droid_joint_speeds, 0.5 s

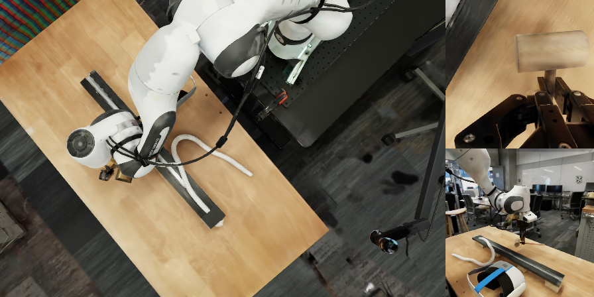R joints -9 44 4 -95 3 145 46, 707 -61 48, 11 6 -99, 81 58 12, 11. Camera 456 186 1240, -4 -4 -100, -75 66 0

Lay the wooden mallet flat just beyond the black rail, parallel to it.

[0.14, 0.13, -0.21, 0.06, 0.11, 0.08, 0.59, 1.00]
